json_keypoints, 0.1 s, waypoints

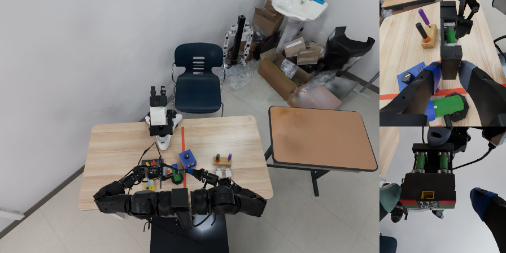R 210 -28 234, 36 93 8, -26 2 97, 82. L 209 44 231, 11 -93 -36, -96 -1 -26, 20. Camera -182 -38 1380, 51 0 -86, -4 -100 -2
{"right": {"points": [166.6, -139.3, 224.8, 222.9, -28.6, 185.3, 196.5, -26.8, 283.4]}, "left": {"points": [196.2, 155.0, 273.7, 190.0, 43.5, 225.3, 228.5, 43.9, 235.9]}}

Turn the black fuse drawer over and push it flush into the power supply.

{"right": {"points": [164.7, -140.9, 239.7, 209.8, -31.2, 185.7, 210.0, -28.5, 287.6]}, "left": {"points": [181.8, 153.8, 271.1, 197.8, 42.3, 228.6, 215.6, 42.6, 239.5]}}
